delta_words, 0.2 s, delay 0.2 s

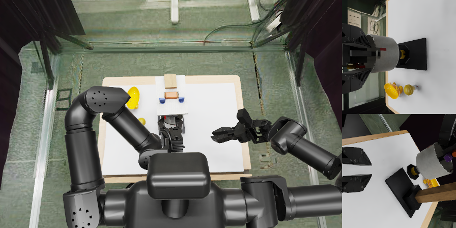R 214 1180 311, -74 67 5, 37 34 86, 20. L 2 1062 348, -5 70 71, -100 -1 -5, 46. Camera 1334, 1 94 34, 100 -1 0

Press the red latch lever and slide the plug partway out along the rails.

R right 0 tipaway 0 open 1 L right 3 up 2 near 7 tipaway 0 open 1
